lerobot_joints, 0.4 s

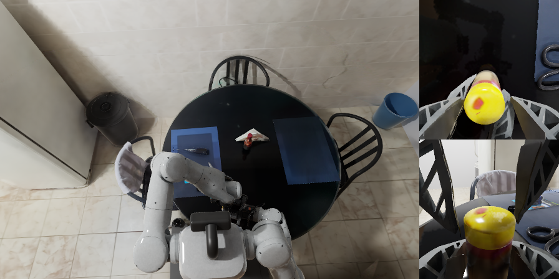R joints -126 -69 96 -105 11 -18 65, 226 -80 37, 33 92 -20, 94 -34 -1, 41. L joints -26 -101 40 -108 56 -43 -12, 227 -81 79, 1 1 -100, 100 0 1, 52. Camera -80 -9 1356, 48 0 -88, -5 -100 -2
{"right_j1.pos": -125.7, "right_j2.pos": -69.3, "right_j3.pos": 95.6, "right_j4.pos": -104.6, "right_j5.pos": 10.9, "right_j6.pos": -18.0, "right_j7.pos": 64.9, "right_grip.pos": 52, "left_j1.pos": -26.2, "left_j2.pos": -100.5, "left_j3.pos": 39.6, "left_j4.pos": -108.1, "left_j5.pos": 56.1, "left_j6.pos": -43.3, "left_j7.pos": -12.3, "left_grip.pos": 66}

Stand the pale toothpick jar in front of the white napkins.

{"right_j1.pos": -126.2, "right_j2.pos": -69.1, "right_j3.pos": 96.0, "right_j4.pos": -106.1, "right_j5.pos": 11.1, "right_j6.pos": -16.8, "right_j7.pos": 64.8, "right_grip.pos": 36, "left_j1.pos": -33.8, "left_j2.pos": -95.2, "left_j3.pos": 37.8, "left_j4.pos": -113.0, "left_j5.pos": 56.8, "left_j6.pos": -45.0, "left_j7.pos": -7.5, "left_grip.pos": 67}
